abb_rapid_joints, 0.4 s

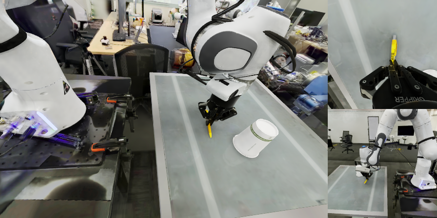R joints -9 26 4 -133 -6 158 101, 516 -36 16, 0 0 -100, 98 -21 0, 9. Camera 272 -320 390, 15 68 -72, 99 -10 11
MoveAbsJ [-8.9,25.9,4.5,-132.7,-6.4,157.8,101.5], vmax, fine, tool0;
g_MoveTo 9.4;

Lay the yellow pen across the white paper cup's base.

MoveAbsJ [-10.5,9.6,6.0,-132.4,-2.3,141.2,97.7], vmax, fine, tool0;
g_MoveTo 0.0;
